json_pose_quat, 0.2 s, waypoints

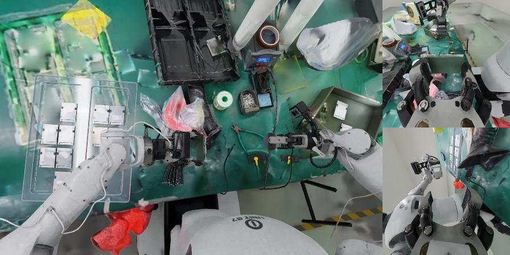R 306 -160 249, 6 97 -25, -3 -25 -97, 75. L 283 66 255, -1 -98 -22, -100 1 -1, 71. Camera 292 199 970, 8 -15 -99, -2 -99 15
{"right": {"position": [0.306, -0.160, 0.249], "rotation": [0.613, -0.790, 0.029, -0.015], "gripper": 0.075}, "left": {"position": [0.283, 0.066, 0.255], "rotation": [0.440, 0.548, -0.557, 0.442], "gripper": 0.071}}

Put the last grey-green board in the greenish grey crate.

{"right": {"position": [0.298, -0.131, 0.257], "rotation": [0.643, -0.765, 0.018, -0.009], "gripper": 0.076}, "left": {"position": [0.286, 0.033, 0.261], "rotation": [0.461, 0.535, -0.540, 0.459], "gripper": 0.057}}
